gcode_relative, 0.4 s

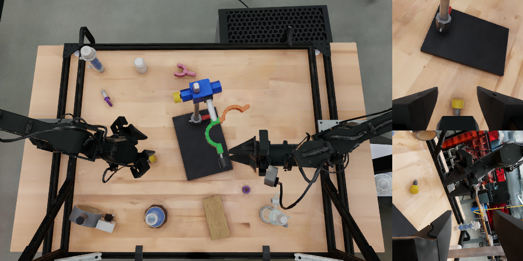R -69 -97 238, 3 98 -19, 28 18 94, 36. L -28 147 132, 16 -57 -81, -86 -48 17, 49. Camera -160 -3 949, 21 1 -98, 0 -100 -1

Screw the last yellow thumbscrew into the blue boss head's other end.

T1 G91 G1 X-3.6 Y4.5 Z-22.2 A-1.8 B3.3 C2.7 S36.6
T2 G91 G1 X-10.1 Y6.1 Z-19.0 A6.2 B-1.0 C-1.0 S49.9
